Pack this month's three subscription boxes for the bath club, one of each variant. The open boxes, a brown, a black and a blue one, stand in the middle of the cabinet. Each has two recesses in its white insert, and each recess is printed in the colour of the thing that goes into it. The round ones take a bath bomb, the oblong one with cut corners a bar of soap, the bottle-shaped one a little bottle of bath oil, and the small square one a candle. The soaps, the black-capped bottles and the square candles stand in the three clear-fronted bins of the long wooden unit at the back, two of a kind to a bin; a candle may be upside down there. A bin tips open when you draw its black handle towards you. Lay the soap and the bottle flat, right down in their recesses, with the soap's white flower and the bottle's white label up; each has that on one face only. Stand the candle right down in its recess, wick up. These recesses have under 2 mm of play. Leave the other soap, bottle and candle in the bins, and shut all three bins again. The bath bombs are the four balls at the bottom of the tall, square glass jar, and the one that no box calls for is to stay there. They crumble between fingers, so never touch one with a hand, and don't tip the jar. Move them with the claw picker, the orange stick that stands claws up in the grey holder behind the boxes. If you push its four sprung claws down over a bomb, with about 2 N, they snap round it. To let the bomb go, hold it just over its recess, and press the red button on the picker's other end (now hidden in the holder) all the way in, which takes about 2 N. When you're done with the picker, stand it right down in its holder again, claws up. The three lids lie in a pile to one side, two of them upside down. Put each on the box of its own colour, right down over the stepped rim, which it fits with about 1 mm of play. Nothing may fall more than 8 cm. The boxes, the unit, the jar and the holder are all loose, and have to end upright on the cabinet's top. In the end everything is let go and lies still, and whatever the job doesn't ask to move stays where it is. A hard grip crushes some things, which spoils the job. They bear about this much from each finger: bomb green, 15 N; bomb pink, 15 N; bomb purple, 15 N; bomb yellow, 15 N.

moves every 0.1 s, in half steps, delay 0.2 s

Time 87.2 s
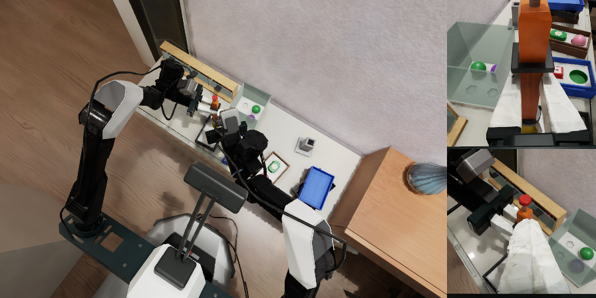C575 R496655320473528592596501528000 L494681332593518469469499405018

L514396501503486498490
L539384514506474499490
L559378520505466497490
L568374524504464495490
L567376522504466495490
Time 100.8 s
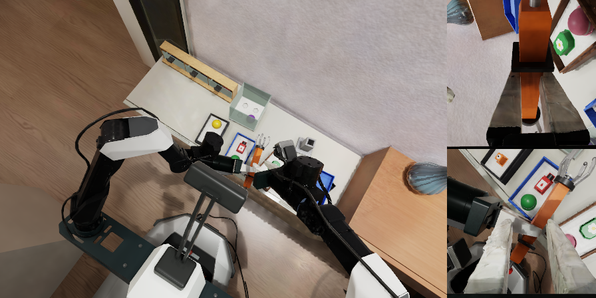C575 R527673284462573557592533518033 L525693281592538490466591525018

R524566509466526509500 L509524488520504495490
R509554515483514503500 L506516491514502496490
R497538511493506500500 L502510496508500498490
R495528508 L502506496
R497514507 L502504499
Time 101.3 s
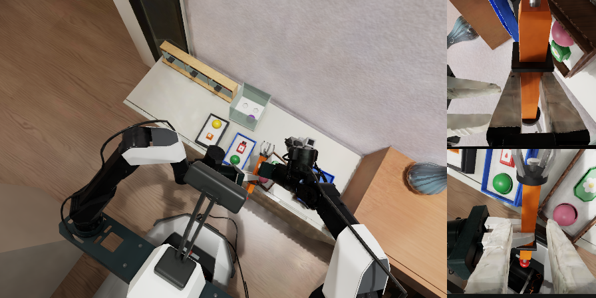C575 R533689284468586540589541482033 L528701278594535496471584546018

R499508503
R500506500
R500506500
R501504502
R501504502
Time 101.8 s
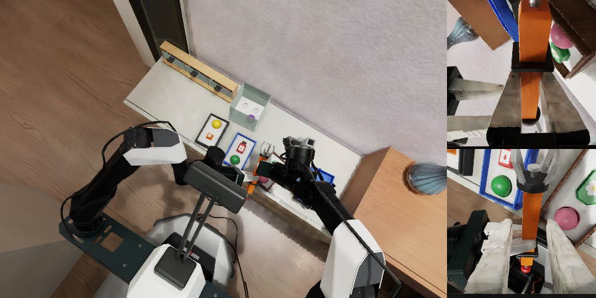C575 R532691285468586540589542482033 L528701278594535496471584547018

R501504502
hold
hold
hold
hold
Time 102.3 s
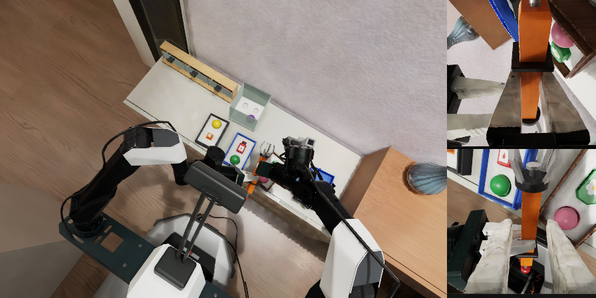C575 R532691285468586539589541481033 L528701278594534496471584547018

R497510507498500501500
R496522512497502502500
R491528512
R489530509
R491520508
R491516505
R494508501498498501476
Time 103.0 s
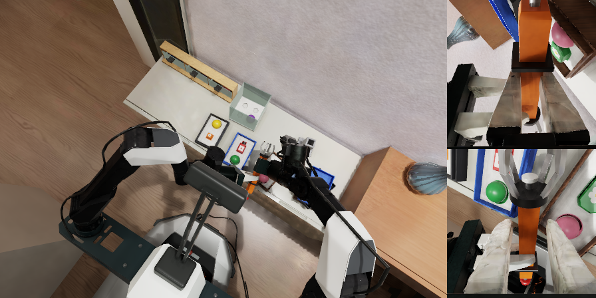C575 R531696288469587539589541480033 L528701278594534496471584547018

R497504499498498501476
R497500499500498500486
R500500500500500500492
R499498498500500500492
R497498499500500500492
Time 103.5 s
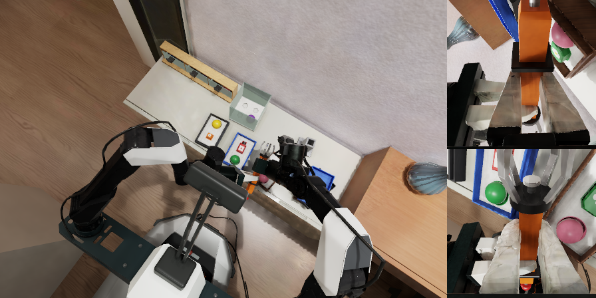C575 R530698288468587538589541480018 L528701278594534496471584547018

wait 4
L500502500500500500517
L500500500500500500517
L499502498500500500512
L497504499
L499504498
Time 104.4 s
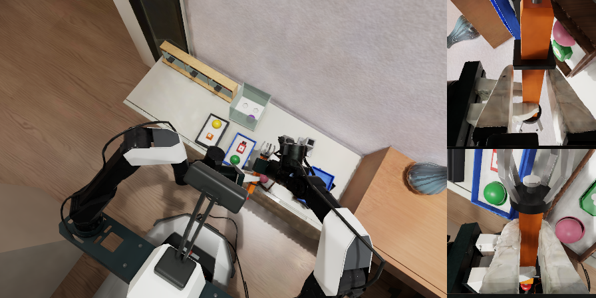C575 R530698288469587538589541479018 L529700278594534496472584547032

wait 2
L475492501
L452480506
R520482509510504494490 L450470519481496500540
R539462518521508485490 L463462532464488499540
R566428532537514475490 L501472551437478501540
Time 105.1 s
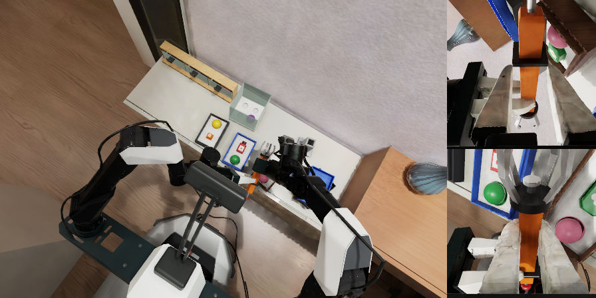C575 R531698288469587539589541479018 L523700277594535494471585545040

R583406543548518468490 L534480559417474502535
R592396547554520465490 L553478571411470500523
R593400544554520465490 L554480570412470502509
R594416543554520465490 L553482568412472502500
R596428542554522465490 L553482568411472500500
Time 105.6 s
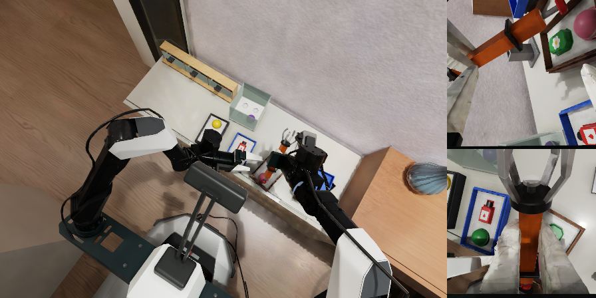C575 R547681298496572569595525479018 L528693289594532492467591476100

R595448540553522463490 L553482568412470502500
R592460543551520464490 L552484566412470502500
R586472541547520466490 L549484561418474501500
R580482538541518468490 L545486559426476501500
R552504524527512479490 L533490543444482501500
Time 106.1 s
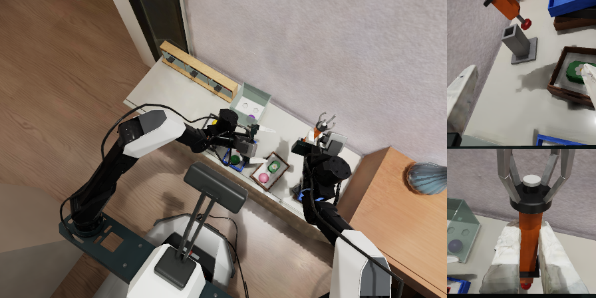C575 R570664309527529592595507470018 L540689304596528492481540411100

R528528511513506490490 L523492530464488499500
R509528504504500495490 L516496518477494500500
R504514500 L511500514484496500500
R503508498 L505498509491498501500
R502506499 L500500504
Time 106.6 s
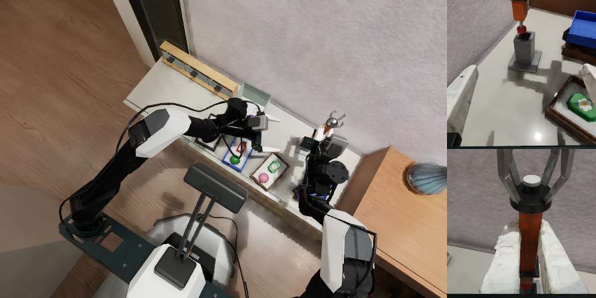C575 R579667313536511593593501464018 L547687312596526493492502400100

R503504501
hold
R503496501
hold
R502496499
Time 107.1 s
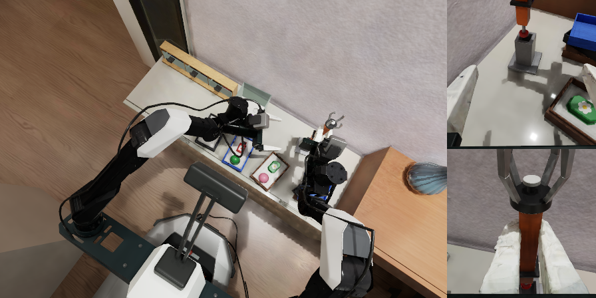C575 R579669313536511593593500464018 L548687312596526493493500400100

R502496499
hold
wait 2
R501496495503500501490
R503496489505500501490
R503504489
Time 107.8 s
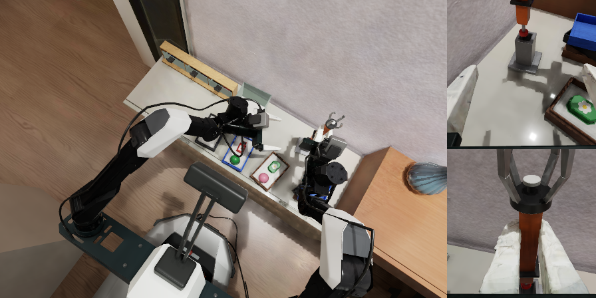C575 R579668313536510593593500464018 L548687313596526493493500400100

R503512493
R501516497
R499516498
R498520501
R498520501
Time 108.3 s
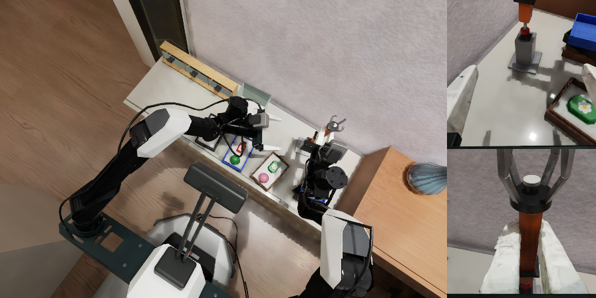C575 R580669311536507593593501464018 L548687313596526493493500400100

R500522500
R500522500
R500518500
R500512500
R500506500
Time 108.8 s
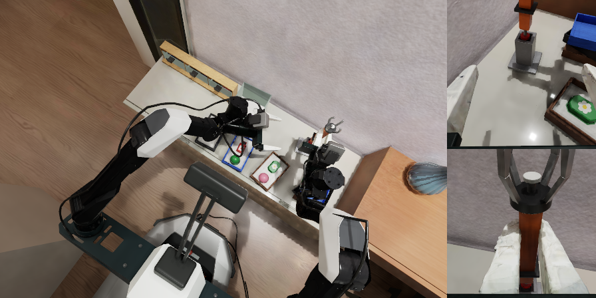C575 R580672312536507593593501464018 L548687313596526493493500400100

R500506500
R500506500
R499506498
R498504501
hold
hold
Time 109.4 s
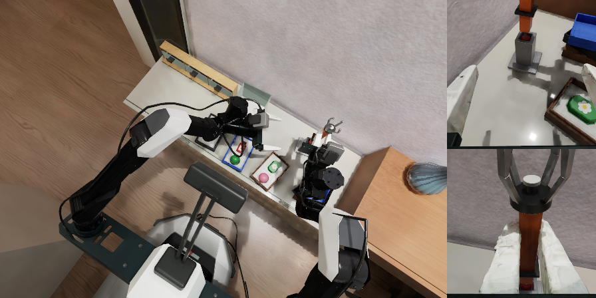C575 R580673311536508593593501464018 L548687313596526493493500400100

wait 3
R498508501
R497518502
R497526502
R497536502
R498540501
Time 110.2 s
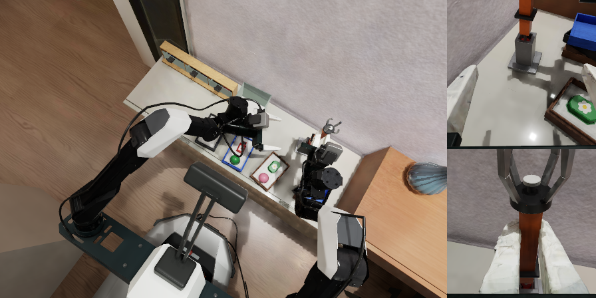C575 R580675312536508593593501464018 L548687313596526493493500400100

R498544501
R498538501
R498532501
R500516500
R500504500
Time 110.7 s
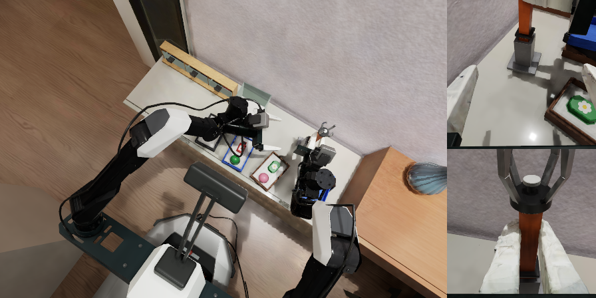C575 R579684312536508593593501464018 L548687313596526493493500400100

hold
hold
R500500500500498500525
R500500500500498500525
R502500499500500500518
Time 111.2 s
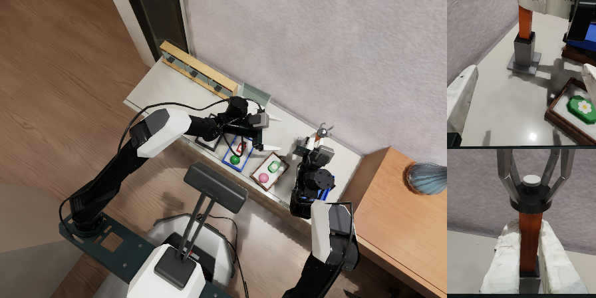C575 R579685312536509593593501464021 L548687313596526493493500400100

hold
hold
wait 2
R491496477494500501500
R481490453489500502500
R475492424482500504500
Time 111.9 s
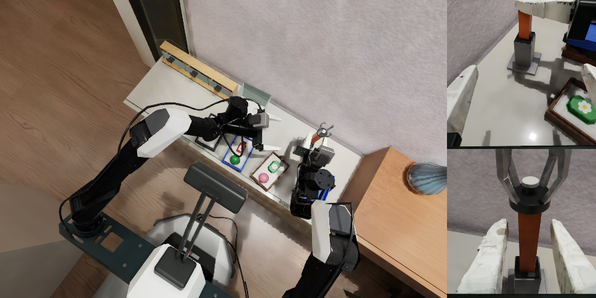C575 R579685311535509593593501465041 L548687313596526493493500400100

R474498408475502508500
R486516385466504514540
R498526370461506517540
R504532364459508518540
R505532363459508518527
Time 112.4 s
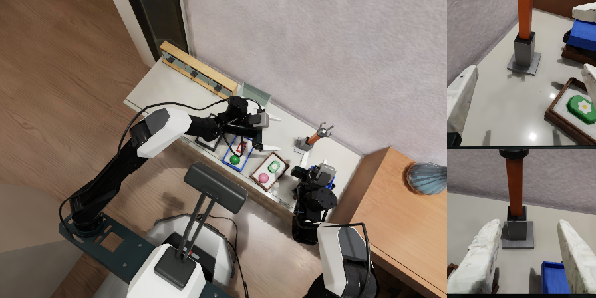C575 R575687290536531588593500462064 L548687313596526493493500400100

R505532373463506516515
R506532384464506515505
R508536432477506509500
R510540478490504504500
R507538503
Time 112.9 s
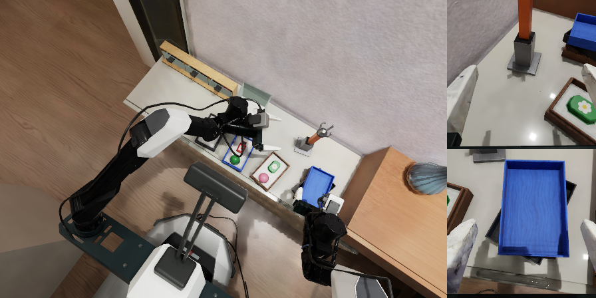C575 R577696260534562571590501457100 L548687313596526493493500400100

R503534505
R502516503
R499506503
hold
hold
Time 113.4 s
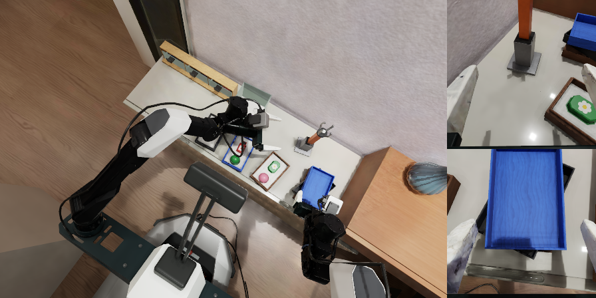C575 R578701259534564569590500456100 L548687313596526493493500400100

hold
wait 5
R502512511498502501500
R503522520497504502500
R506530522
R507530519
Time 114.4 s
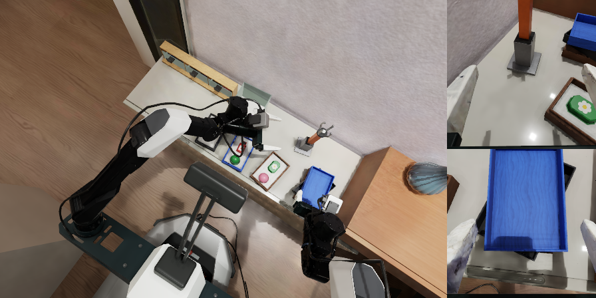C575 R578703260534565568589500455100 L548687313596526493493500400100

R507526515
R505518511
R502508508502500499475
R502502503502500499475
R503500501500500500486
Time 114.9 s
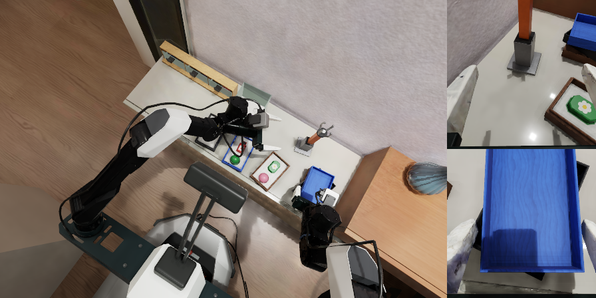C575 R579709264534566567589500454095 L548687313596526493493500400100

R502500499500500500491
R502500499500500500491
R502500499500500500491
hold
hold
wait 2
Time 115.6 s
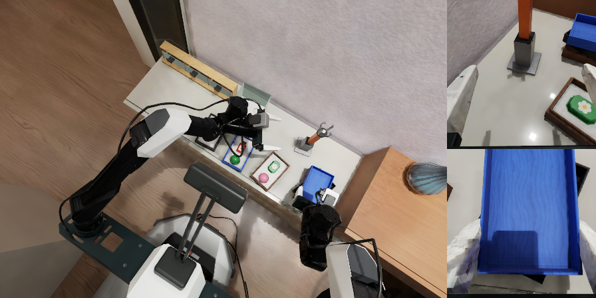C575 R579709265534565568589501454085 L548687313596526493493500400100

R498472501 L494486494483492499500
R497444502 L487474487466486498500
R469426521509504530490 L473460479440478497500
R442420547519508559490 L466440474419472493500
R422426560523508573490 L461436470412470495500
R415434564523510580490 L460440468411470496500
R410450564522510582490 L460472466411470496500
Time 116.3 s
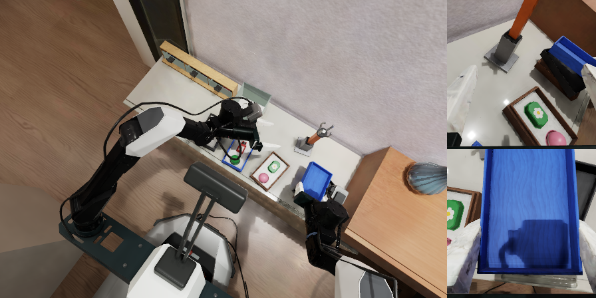C575 R572698268519570569582527450085 L542681310597524498511450414100

R410460564522510582490 L460500466411470496500
R410484560519510582490 L459540464409470497500
R408506556518508583490 L460564461408472500500
R412518551516508579490 L463564466417474499500
R414522548514508573490 L465560470425476499500
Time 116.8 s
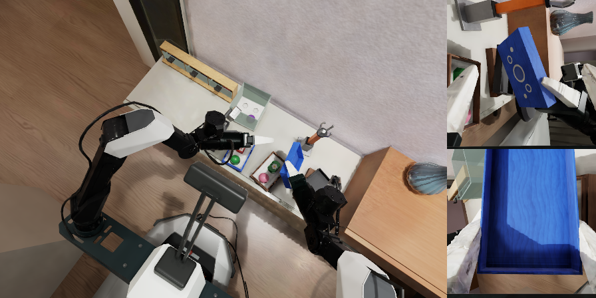C575 R552688283480554582532583453085 L533679303597522508523404487100

R434518533511504552490 L489542478451484500500
R448512522509500537490 L512530488473492502500
R469504514506502525490 L523514495488496500500
R476500510507500515490 L521506499
R483500503502498508490 L511504498
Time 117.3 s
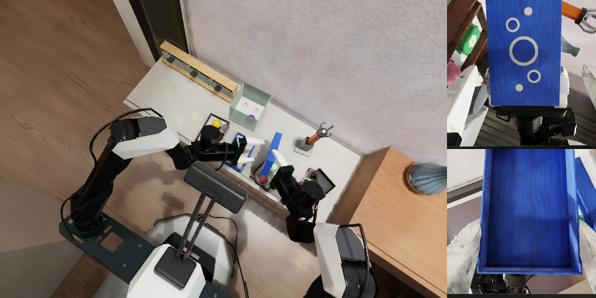C575 R537691293465531588484591462085 L529690299596527511521409536100

R488500500 L505502497
R493498500
R493496500
R493496500
R496498500
hold
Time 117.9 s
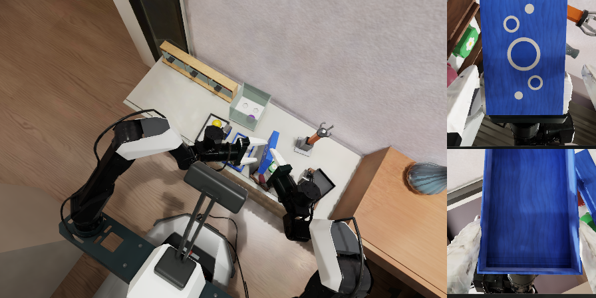C575 R535692294463528589480591463085 L531690299596526511521409537100

hold
hold
L511506498
L523512495500502500500
L530514496
L532512499
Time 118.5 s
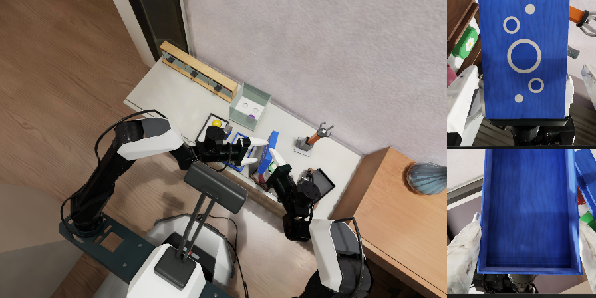C575 R535691294463528589480591463085 L533691298596526511521409537100

L527506502
L518504503
L508504502500500500475
L503502501500500500475
L500500500500500500486
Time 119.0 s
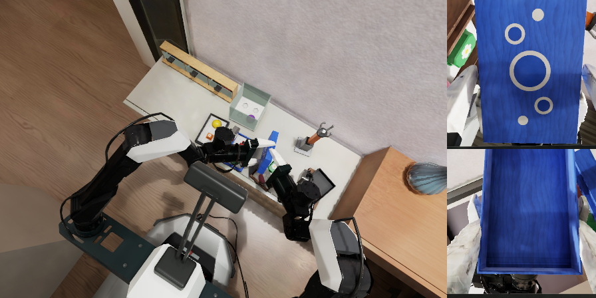C575 R535691294463528589480591463085 L538693298596527510521410537095

L500498500502500499491
L500498500502500499491
L500500500500500500491
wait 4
R500500500500500500517
R500500500500500500517
R500500500500500500512
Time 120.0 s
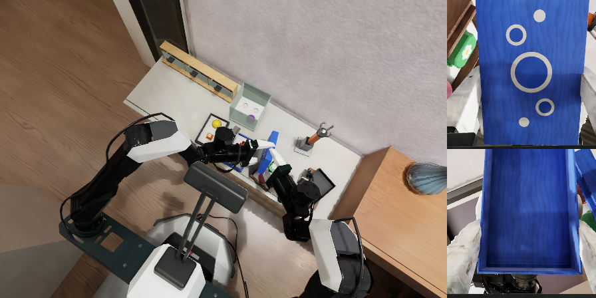C575 R535691294463528589480591463087 L539693298596527510521410537085

hold
hold
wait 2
R511490477502502499500
R524482455
R529484447512492481500 L492494502509504511490
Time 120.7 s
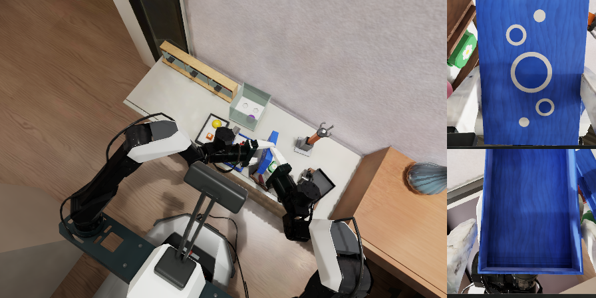C575 R535691293463527589480591463100 L539694298596527510521410537085

R534490451522482463500 L485488507518508522490
R527508472532470445500 L472478512531514540490
R523520491541462433500 L464470517543518551490
R519528500543460429500 L459462518546520556490
R518532503540460431500 L461464517546522556490
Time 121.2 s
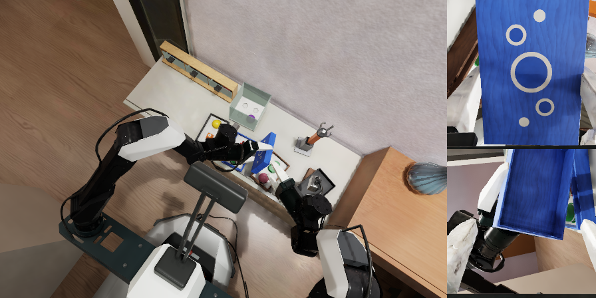C575 R538689283453522585514597482101 L534696298588548509545413519085

R510524505547462434500 L461486512545522559490
R505518511553464437500 L461508510544522560490
R491520515561464442500 L463524509544524560490
R483518518564464444500 L462538507545524562490
R483520518560466449500 L464542503541522559490
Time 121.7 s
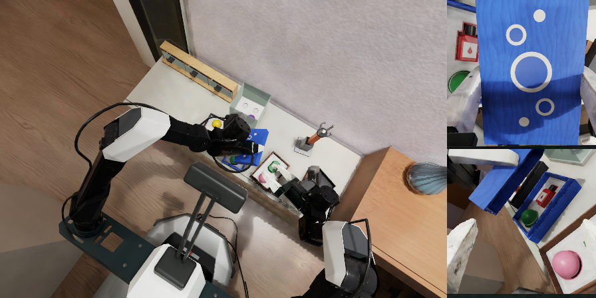C575 R538693284436519574564566539101 L523693303555580523583450475085

R484516517556468454500 L467540504538520554490
R489512513540478466500 L480544503524512535490
R493510511527486479500 L489552502511506519490
R494504506518490487500 L494542501505502509490
R496504505511492491500 L497528499
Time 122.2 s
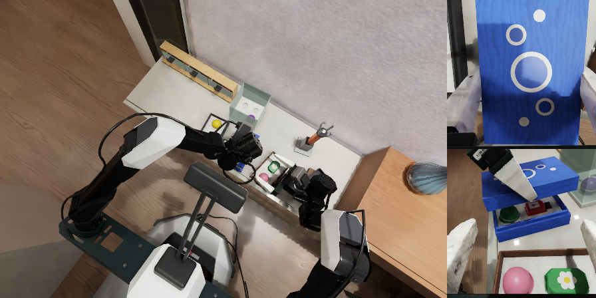C575 R535697287424514564565510575101 L515702305524587543588499453085

R499502503504496495500 L499518503
L499514505
L498510504
L497508502
L499504503
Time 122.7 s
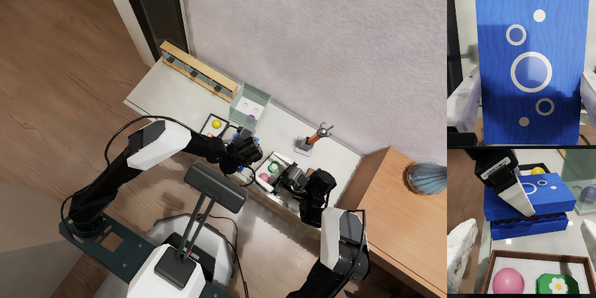C575 R534697288422514561562501579101 L515707304523587544588501453085

L499504503
L499504503
L499504503
hold
hold
hold
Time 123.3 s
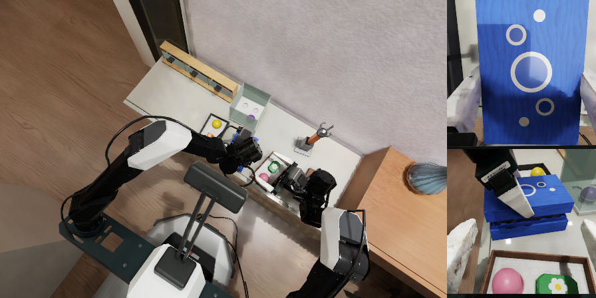C575 R534697288422514561562501579101 L514708304522587544588502453085

hold
L496502500
L492504502502496499490
L493512500
L498514497497498499490
L499516498
L499518498
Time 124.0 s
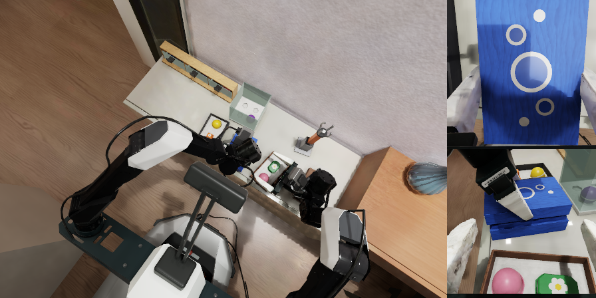C575 R534697288422514561562501579101 L514710304522587545588502453085

L499522498
L498520497
L496508500
L497492499501500502490
L500490500
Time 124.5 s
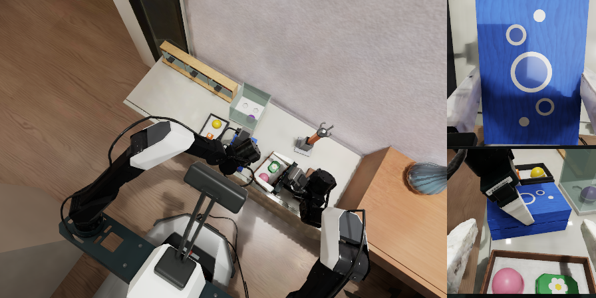C575 R534697288422514561562501579101 L514713305523587544589500454085

L499494498
hold
hold
R514500496493514500500 L498498501502500499516
R527500491486526499500 L498498501502500499516
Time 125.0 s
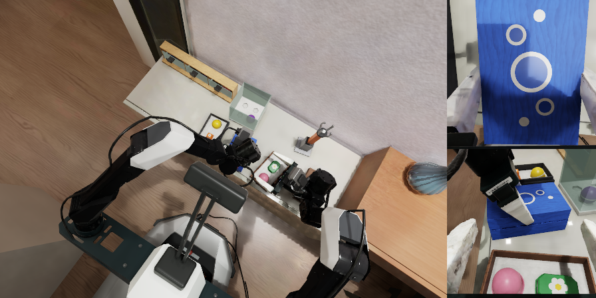C575 R534697288422514561562501579101 L514713305522587544589501454085

R543500478476544498500 L500484500500500500512
R556496473468558498500 L504466502
R557494467464562499500 L505446501
R554492465462560500500 L505436497
R554490465463560501500 L503440493
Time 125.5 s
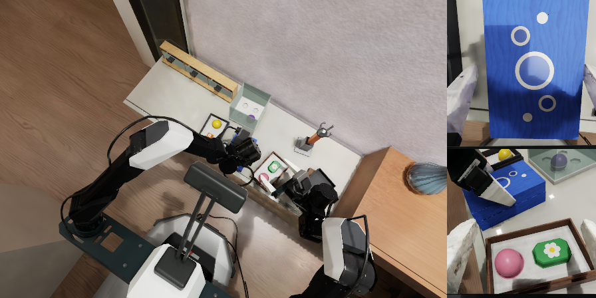C575 R543699285447529580585515551101 L513710305521587545589502454100

R554492465463562501500 L500448493
R553492468463562501500 L499462494
R552488470463560501500 L501472495
R553486472465560500500 L501486497
R554484477467560499500 L501494497
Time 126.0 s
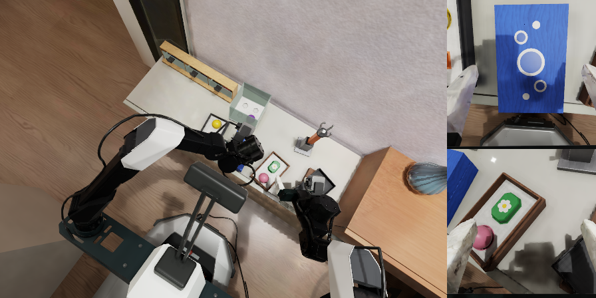C575 R560701277496560580597522489101 L513698304521587545589502454100

R553490475465560500500
R553494475463560501500
R550498479467556499500
R551500483471550499500
R531524493482528502500
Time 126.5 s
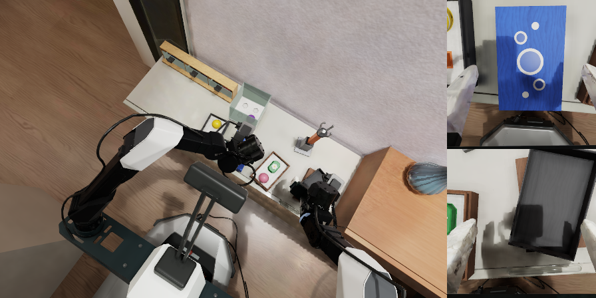C575 R574700268533582546574508433101 L513697304522587545589502454100

R519538505491512501500
R511536503
R507528503
R504512502
R503504501
